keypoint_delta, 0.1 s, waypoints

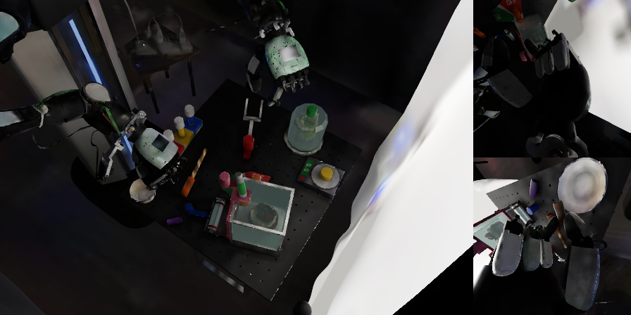R -203 840 419, 7 98 17, -91 -1 42, 10, tips 42 91 66, 44 53 71, 24 75 5, 38 75 -8, 53 71 -22. L 66 726 591, -52 77 -37, 58 0 -81, 35, tips 21 -104 76, 22 -43 77, 16 -73 12, 32 -74 0, 49 -73 -10. Camera 902, 0 87 50, 100 0 0

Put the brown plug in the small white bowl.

R486495496493500501512501493t500500500 L501500500503499495496499506t500500500i500499500
